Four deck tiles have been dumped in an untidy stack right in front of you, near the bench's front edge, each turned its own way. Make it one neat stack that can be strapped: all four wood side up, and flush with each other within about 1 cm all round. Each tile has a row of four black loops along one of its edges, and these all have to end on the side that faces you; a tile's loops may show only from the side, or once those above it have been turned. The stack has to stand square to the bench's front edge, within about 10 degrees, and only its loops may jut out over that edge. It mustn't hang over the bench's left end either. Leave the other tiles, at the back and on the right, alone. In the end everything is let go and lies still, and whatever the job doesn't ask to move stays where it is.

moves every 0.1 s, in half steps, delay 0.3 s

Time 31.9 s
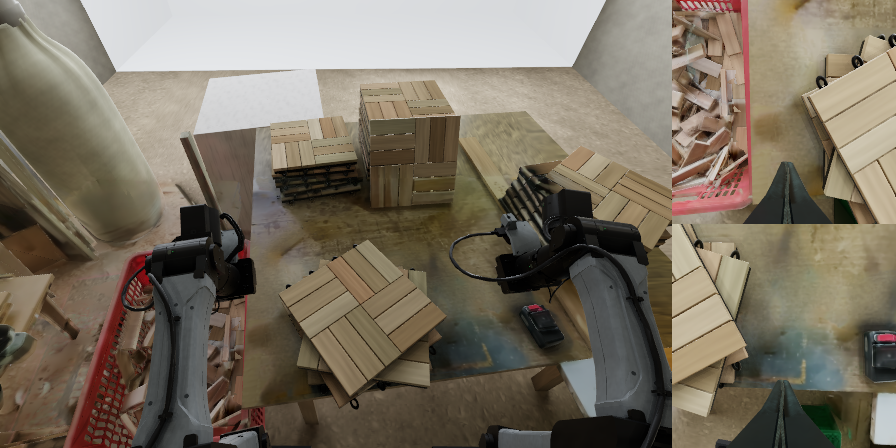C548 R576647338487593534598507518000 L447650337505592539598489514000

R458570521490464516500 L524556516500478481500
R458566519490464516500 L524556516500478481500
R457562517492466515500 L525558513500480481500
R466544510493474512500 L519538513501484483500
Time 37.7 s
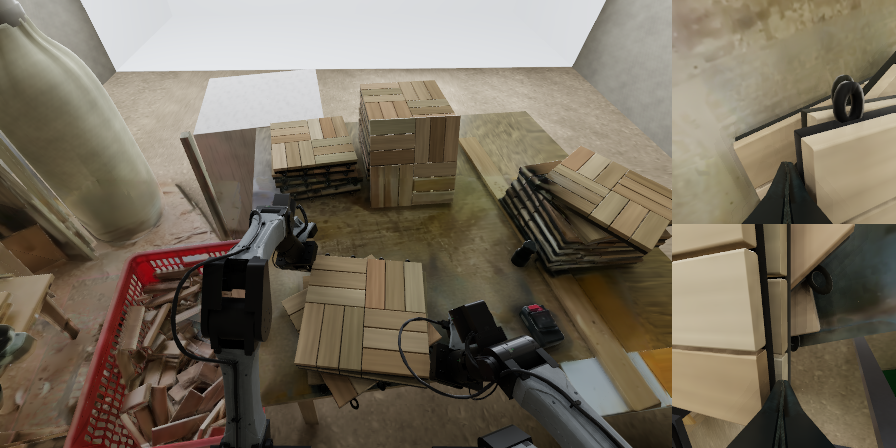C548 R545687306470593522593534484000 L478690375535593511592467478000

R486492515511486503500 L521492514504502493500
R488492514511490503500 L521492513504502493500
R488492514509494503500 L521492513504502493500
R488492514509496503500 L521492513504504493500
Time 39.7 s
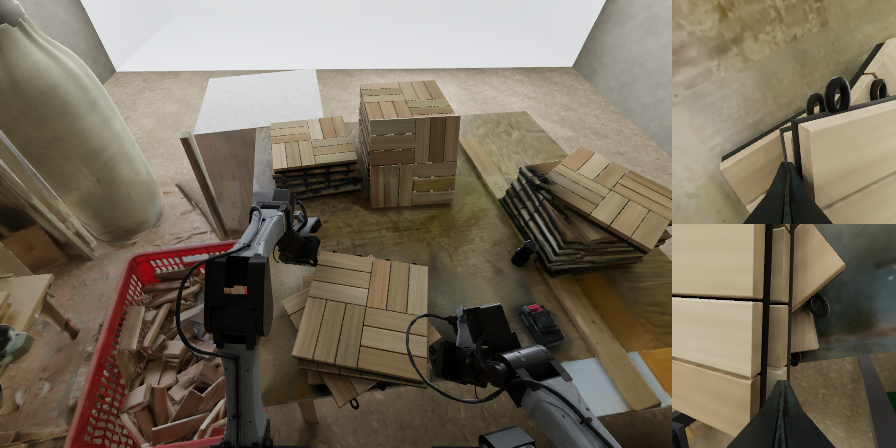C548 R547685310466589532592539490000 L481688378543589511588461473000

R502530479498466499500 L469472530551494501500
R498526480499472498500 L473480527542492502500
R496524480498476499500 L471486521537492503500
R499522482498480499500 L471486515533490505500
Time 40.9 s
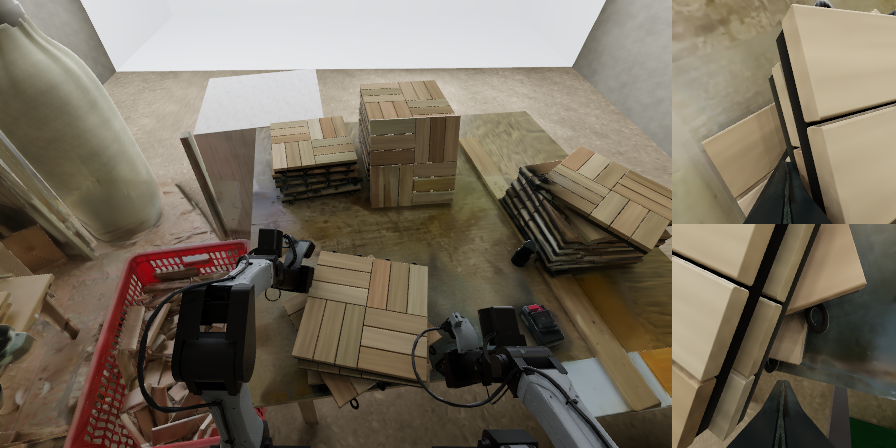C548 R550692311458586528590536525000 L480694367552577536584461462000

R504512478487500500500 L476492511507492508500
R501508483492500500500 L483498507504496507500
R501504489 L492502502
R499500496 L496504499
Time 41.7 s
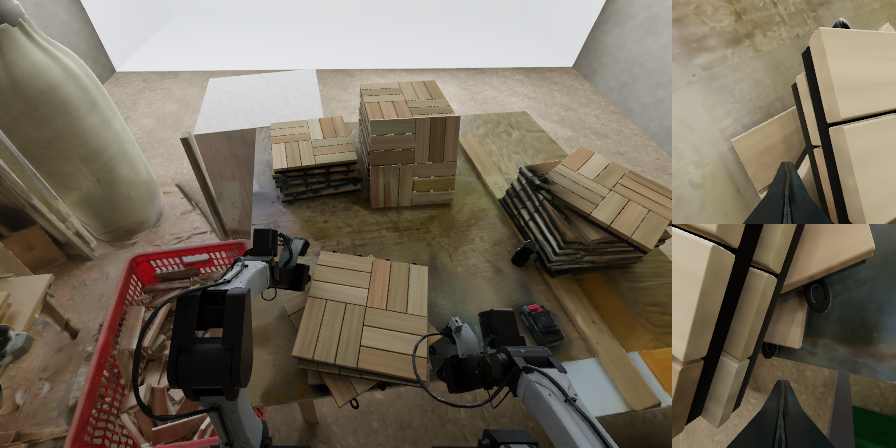C548 R551694307457588522590538523000 L476692369548577542587465464000

hold
hold
hold
R487500504 L513502496
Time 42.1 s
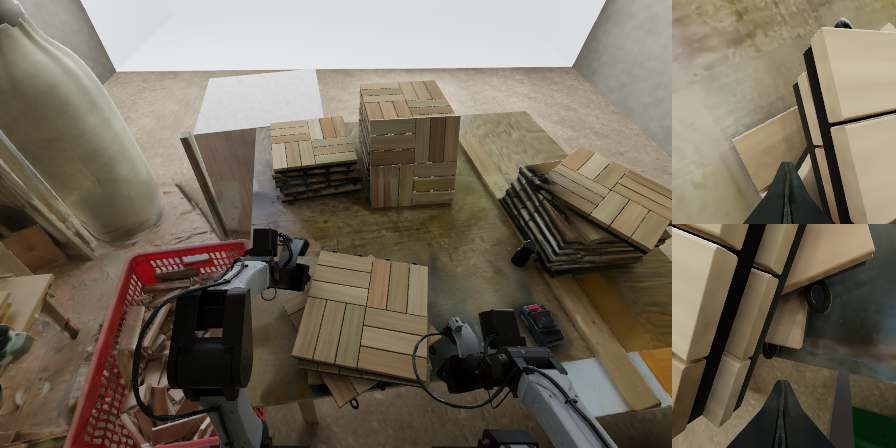C548 R551694307457588523590538524000 L476692369548577542587466465000

R475500506 L526500496
R474498510500508500500 L536500489499504498500
R482498518500518500500 L544496487499508496500
R492496523499536498500 L549496483498516492500
R496496522499546498500 L550494485497524490500
R484490515504552501500 L548494500497532490500
R469482509512554505500 L556496512497540490500
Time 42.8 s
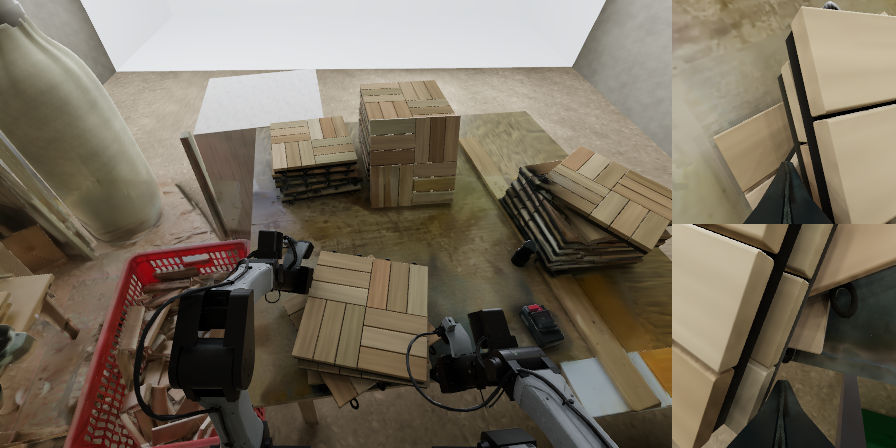C548 R547693307456587522589539522000 L479693367549578539586465463000

R448476507516554512500 L567500521497548489500
R434472510518556518500 L575506519498552486500
R427468514518554524500 L580508509495552485500
R422466519519554528500 L585510499495552483500
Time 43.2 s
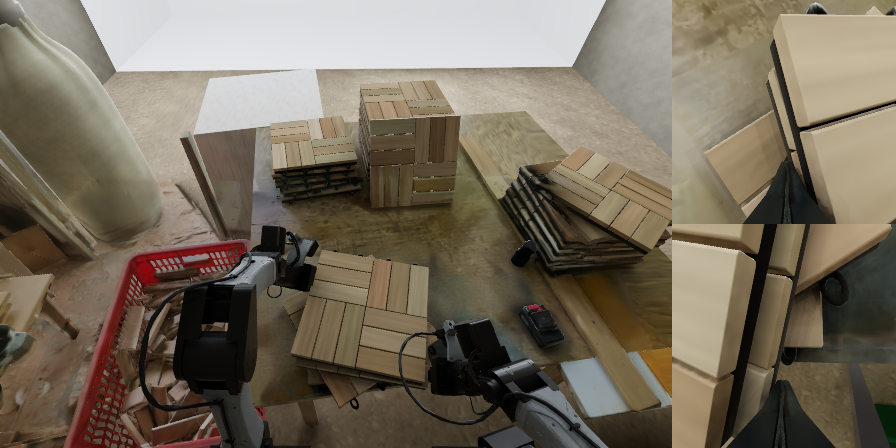C548 R544693306465588531594535505000 L481693370551579535583467456000

R418464521519552530500 L588508492493552483500
R414464520519550530500 L592506487492552481500
R407462518517548528500 L595504484492554481500
R400458516517548528500 L599504480492556480500
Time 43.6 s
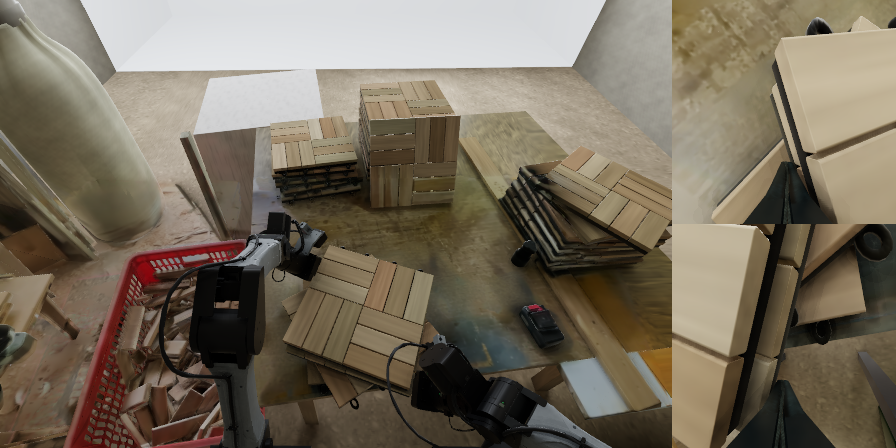C548 R536693300470587538593535492000 L484694377555578528574469441000

R395454517518550526500 L604502479494560479500
R390454517518550526500 L610502477495562476500
R393456520520552523500 L614502469495564476500
R396456523521554521500 L614502463494564475500
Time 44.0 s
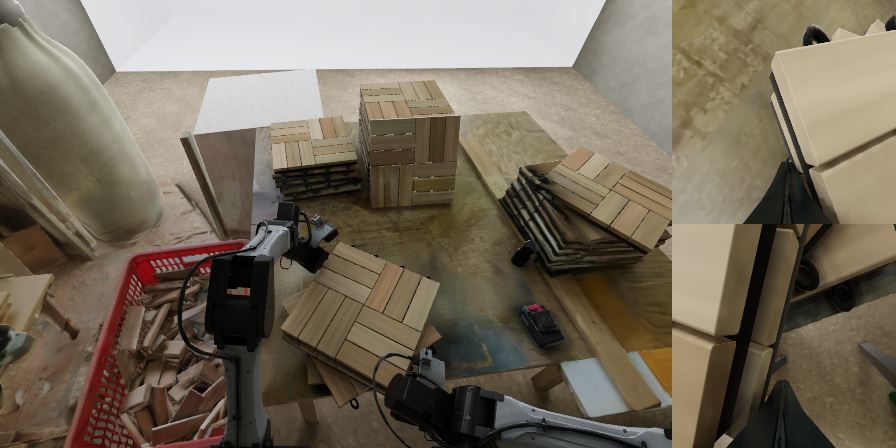C548 R528697296481589541593530479000 L491694382560578520561472426000

R431460513520538519500 L579500478494544481500
R464462498519520515500 L543500495491526484500
R493466492516506512500 L516500505490512488500
R521462500514490506500 L491498505488498489500
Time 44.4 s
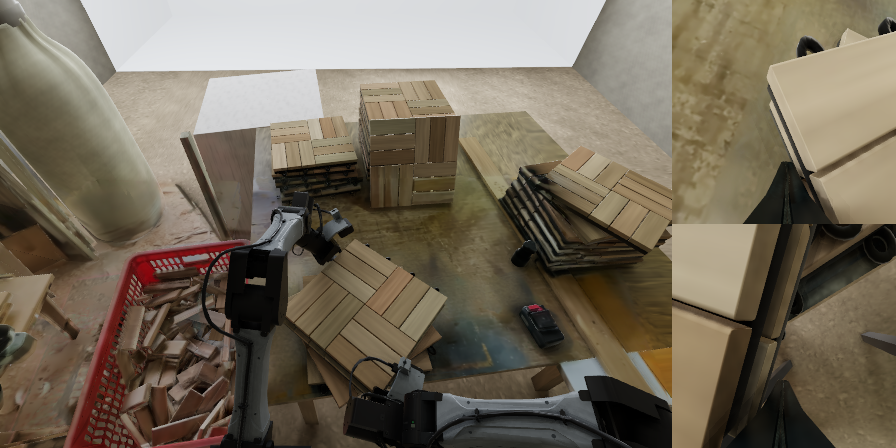C548 R517697293491590543588527462000 L500693387565575510540477411000

R547460509515480500500 L468500497486486494500
R568458530517466495500 L445502477479474494500
R574458544518456490500 L433496464477464494500
R554474540515464487500 L456478474486472494500
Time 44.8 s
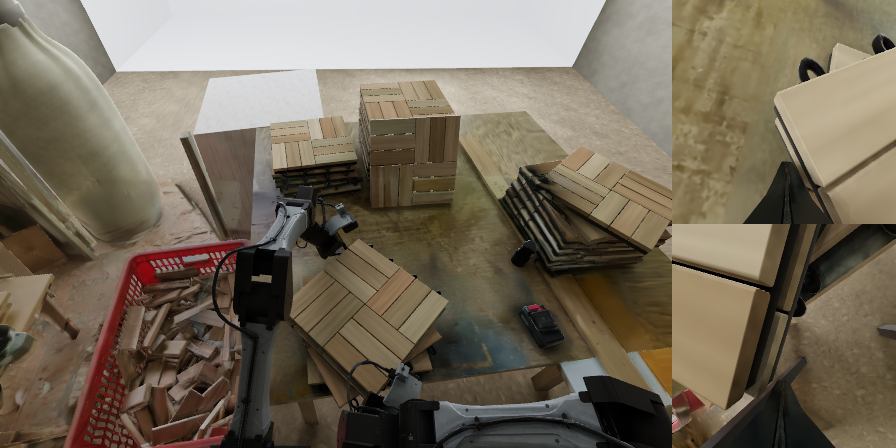C548 R514693290484588546586535462000 L502692390567574507535477409000

R547476538514456485500 L461460483494470495500
R544476543514448483500 L460464485494468495500
R538484536512458484500 L466478479491474497500
R533474538513448488500 L454482480489470499500
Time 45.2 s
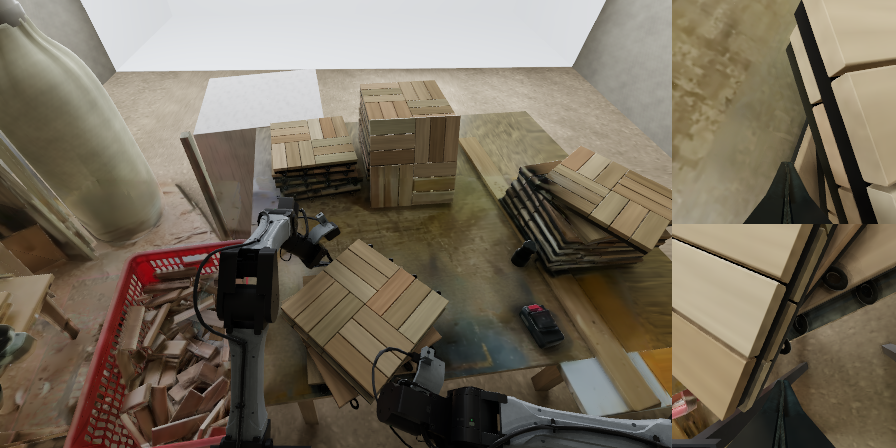C548 R524686296475584548588541474000 L491695384566575507547466419000

R527476540513440488500 L447486478487466500500
R524482537510454491500 L462490478489474499500
R515474537512444492500 L456484478489470499500
R511466543513434496500 L451484477489468499500
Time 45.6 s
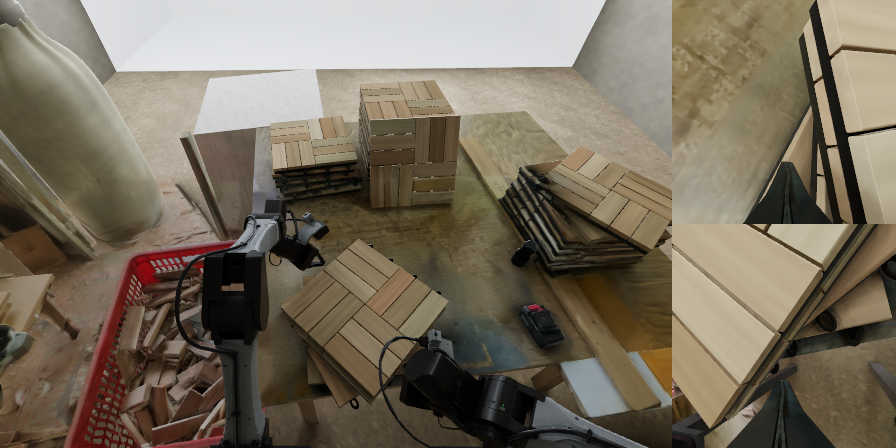C548 R532682303470584546593537493000 L484691380565574515559463428000

R511464543514450498500 L464488478489474499500
R504460549516442499500 L457488475487470500500
R503462549516434499500 L452488473487466500500
R520458573516436499500 L444492459484460501500
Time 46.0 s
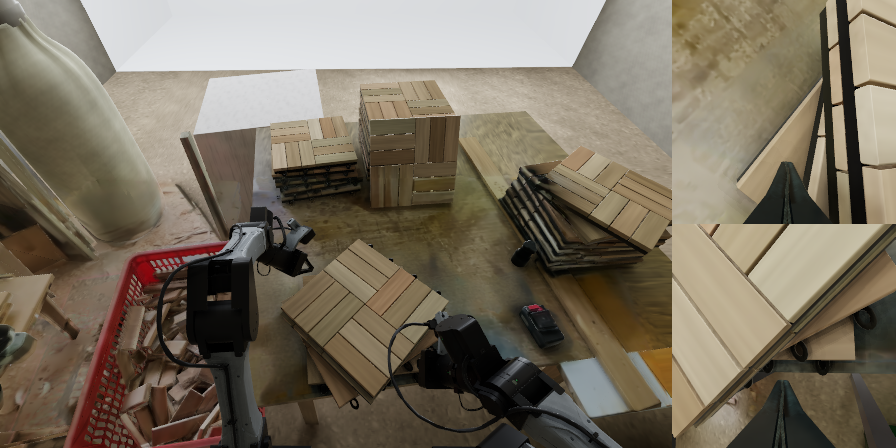C548 R538682309466584541594534508000 L477691376563575520567460438000

R519460578519430500500 L437490458484458501500
R516464573519424500500 L442490459484456501500
R517466570521424500500 L445494458484456501500
R517470570521426502500 L452498454482456501500
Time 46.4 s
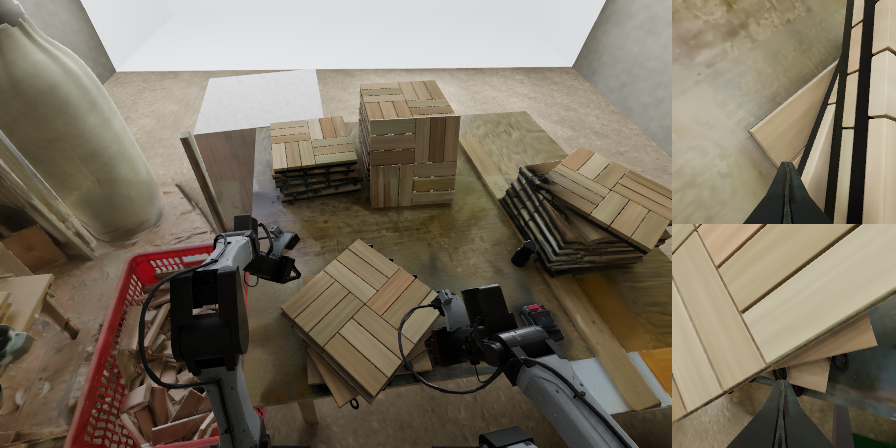C548 R544678320458584533589533530000 L468690369558577525578456455000

R520476567519428500500 L454500453482456501500
R521486563515432502500 L461500453484454501500
R521490561513432500500 L466502450484454501500
R519496555511434501500 L474504449484454501500
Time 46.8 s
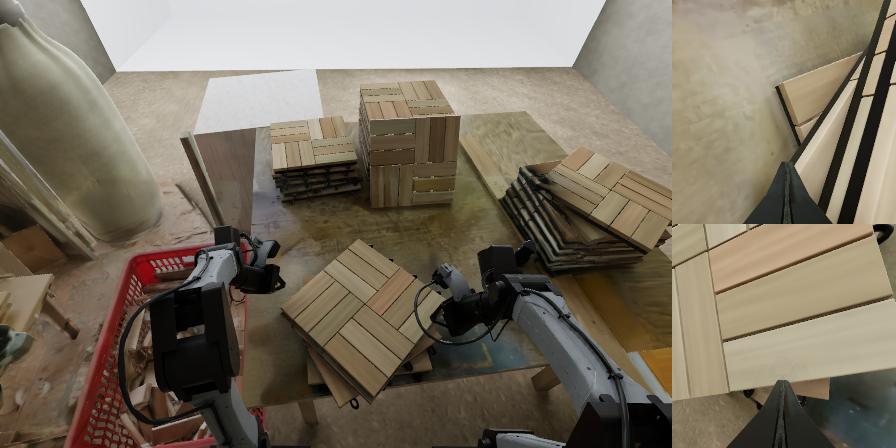C548 R549675333449583522575531558000 L459689361551580531586454477000

R518502551508436500500 L479506450484454501500
R515510543506436500500 L485508452484452501500
R514516540504438501500 L491508450482450501500
R509526531502438501500 L501508454484450501500
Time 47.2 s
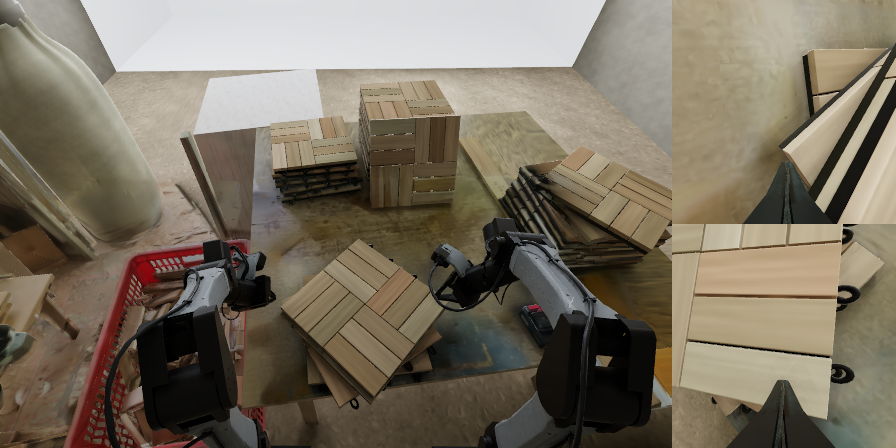C548 R553675345445582513557526578000 L454689353544583534589454496000

R507534523500440500500 L509508455484450501500
R501544510499442498500 L519510461484452501500
R498546499497446497500 L524510468484456501500
R495540489497454497500 L520508477488462502500
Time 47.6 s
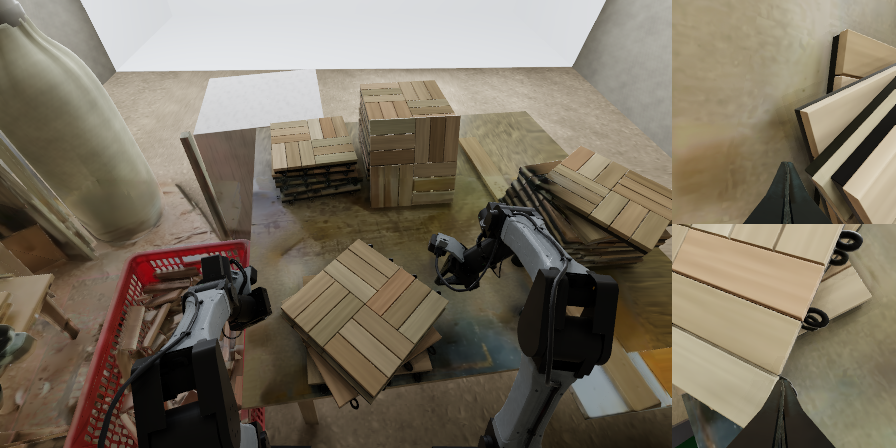C548 R556678357443582499528520594000 L453690343534586537587456523000

R489534485494462495500 L516508485490466501500
R486530481494468495500 L514508490492470500500
R488526481494474495500 L512506492492476500500
R490526482493478496500 L510506493492478500500
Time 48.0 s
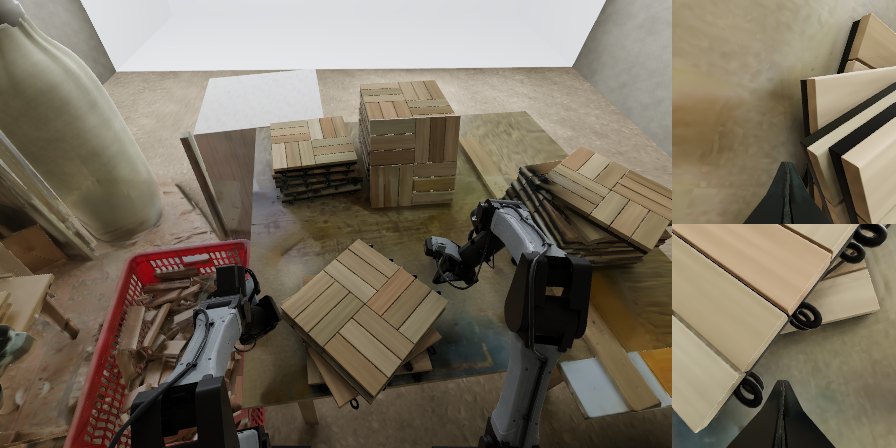C548 R557685360444582489506517598000 L457691337527589537582459540000

R491526484493480496500 L511504495494482502500
R491528484490480495500 L512506492494484502500
R489528485490482495500 L512506492494484502500
R492520486490484495500 L508504493496486501500
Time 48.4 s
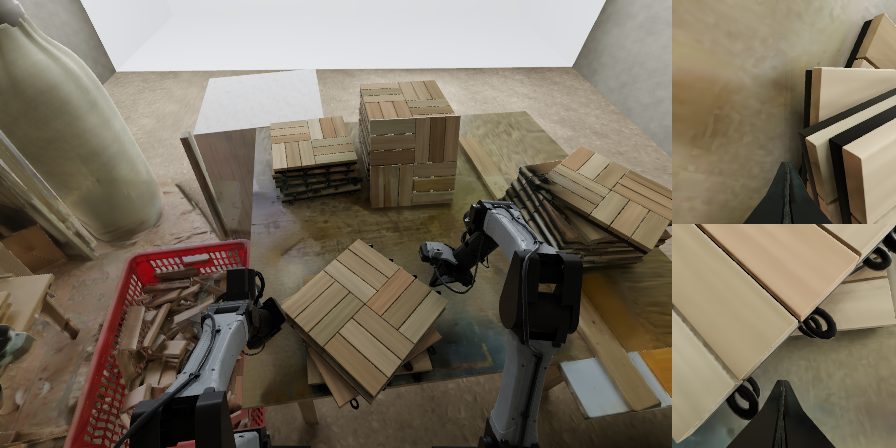C548 R556687360446583485495515599000 L459691336523590537577460549000

R493514485491490497500 L503502497496490501500
R496510487491492497500 L500502500498492501500
R497508484491494497500
R497508484489496497500
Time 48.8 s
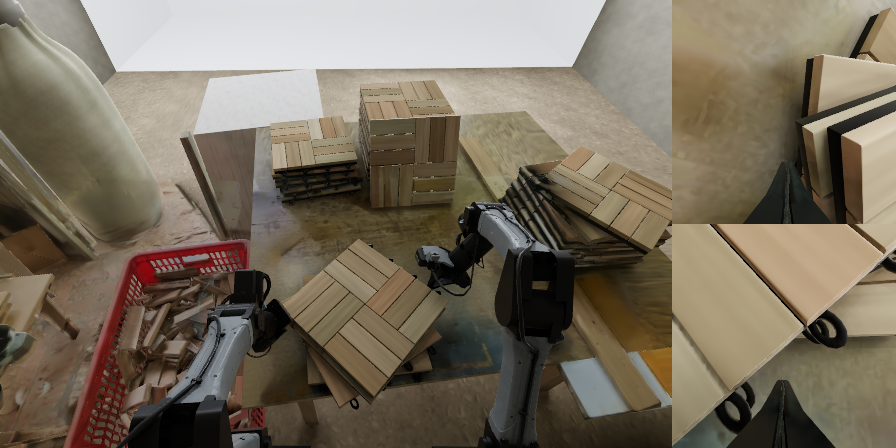C548 R554690360447583481488514598000 L462692334521591537574461554000

R497508484488496495500
R496508487491496497500
R497504489493498498500
R500500492
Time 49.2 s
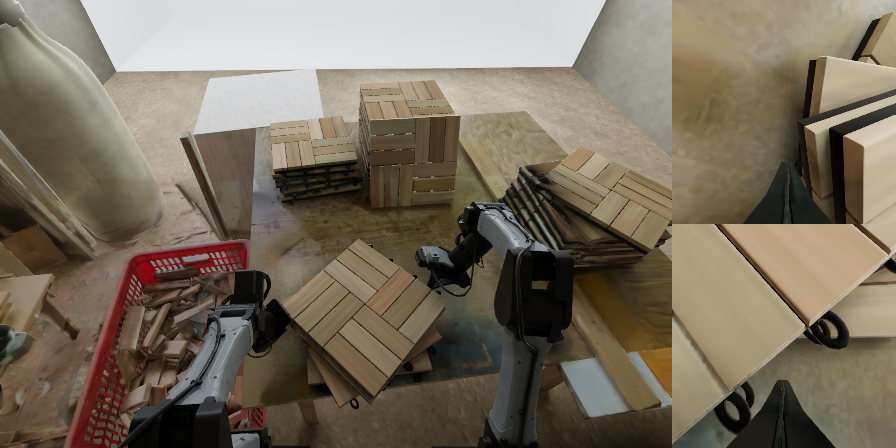C548 R554690360448583481487514598000 L462692334521591537573461556000

R501500496
hold
hold
hold
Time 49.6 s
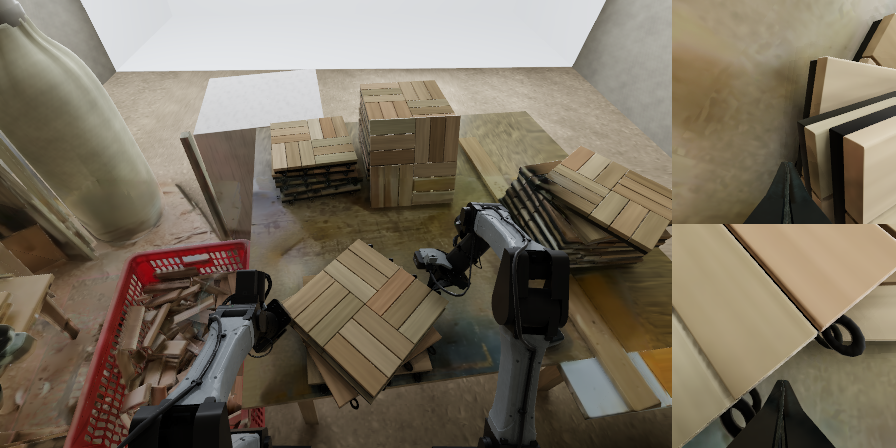C548 R554691358449583477485518597000 L462692334520591537572461557000

R500500515498502499500 L504502493498496501500
R499498530 L507504488496490501500
R495500531 L514504490496488501500
R490504516495502497500 L516500497498486501500
R480500489493502498500 L520494511500488500500
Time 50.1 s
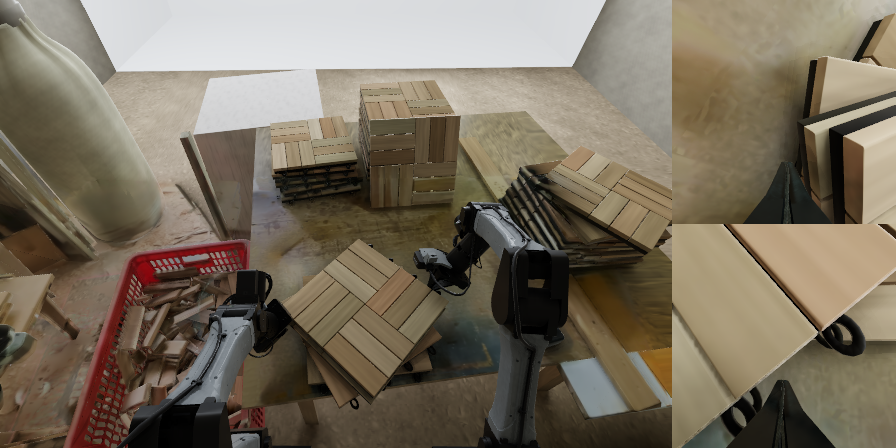C548 R554691358449583476485519597000 L462692334520591537572461557000

R475498480 L522492523502492499500
R470496484496508501500 L526480536511504497500
R468490497499512504500 L530466551521518494500
R479478492506526506500 L522458566525532494500
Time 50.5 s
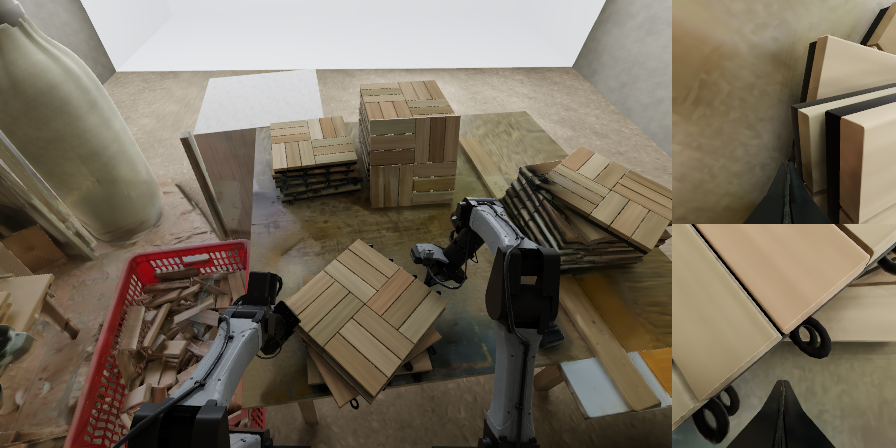C548 R553692361450583475485520597000 L466693333518592535570463561000

R485470471507538508500 L517454583526544496500
R491466449505548509500 L515456598525554494500
R490464438503556511500 L519460603527560492500
R482468434502558514500 L525464601526564490500
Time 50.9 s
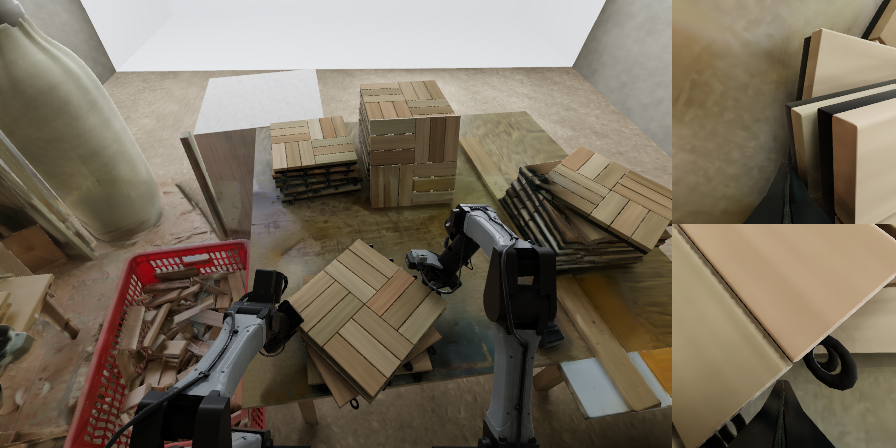C548 R550695359450582473489525596000 L467694334517593533573466559000

R476472434500558515500 L531468595524566491500
R469474440499558517500 L539470593524568489500
R467476441499558517500 L548470590523568485500
R464478442499560517500 L557472585522568483500
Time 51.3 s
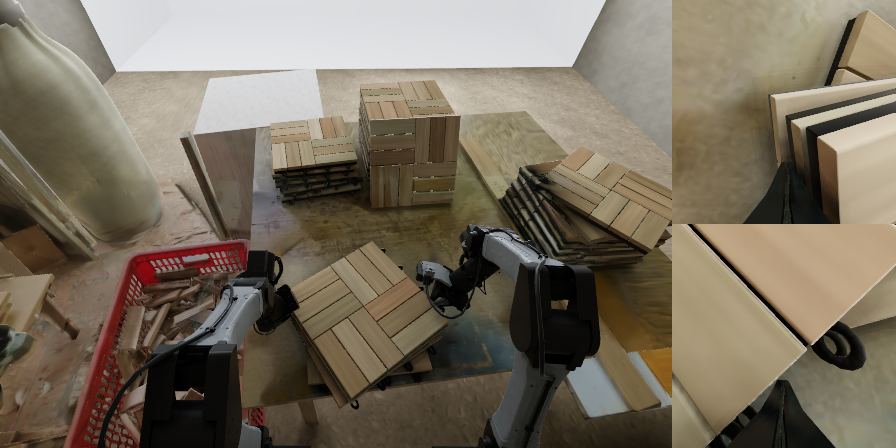C548 R553694348448585488513522597000 L464694344521593530584467543000

R462478445501558516500 L564472579521568479500
R458476452503558516500 L571474568518566478500
R456476457503556516500 L575476561514566479500
R453476462505556515500 L580478551512564478500
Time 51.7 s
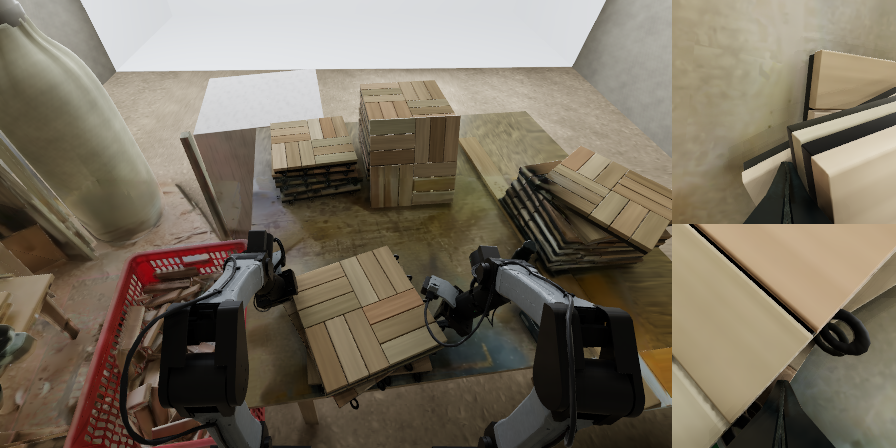C548 R552693335449586505543521588000 L465694357527593526594469516000

R454478466504558513500 L589480544510564478500
R456478472506558513500 L594482534508562477500
R455478476507560515500 L598482527505562475500
R454474487511560515500 L601484517503562474500
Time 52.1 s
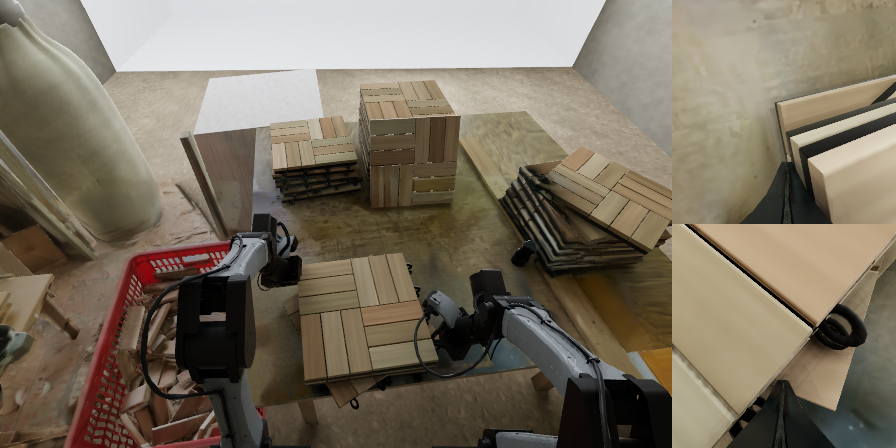C548 R549692325451586516563522574000 L468693367533591524594468494000

R455470495513562517500 L603484510501560475500
R449466505518564519500 L606486503498558473500
R448460514522566525500 L606486497498558473500
R437454519526568530500 L610486490496558472500
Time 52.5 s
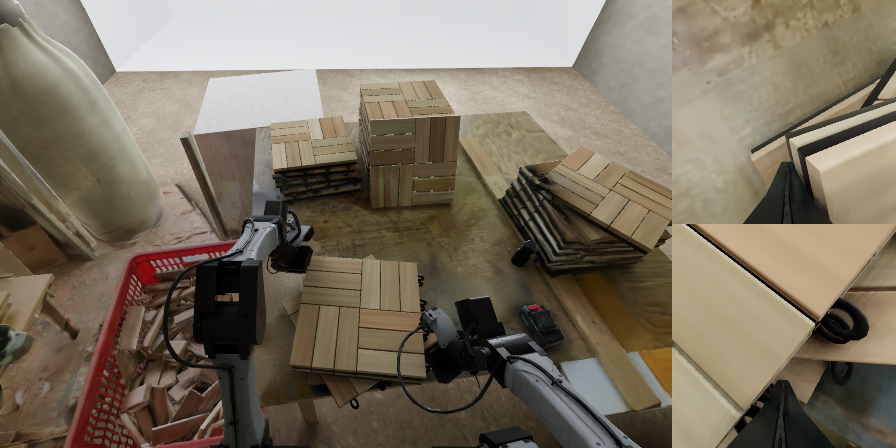C548 R544692315459587527581521555000 L475693376538590519590468470000

R430448523527570534500 L612488485494560473500
R453456518523546528500 L572486495495542476500
R483466512520522523500 L530486503497524482500
R500472513517506520500 L505486503495512485500
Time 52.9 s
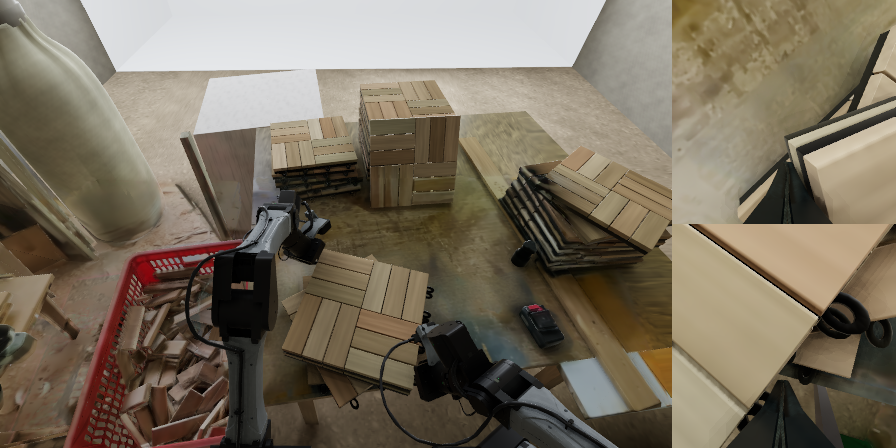C548 R537692307470588538593517533000 L484693384543589513579469446000

R521484508512490511500 L479484498496496487500
R539500503503478503500 L458484494497486489500
R549502518502470499500 L440488468491472490500
R545500530502460499500 L434474449491462490500
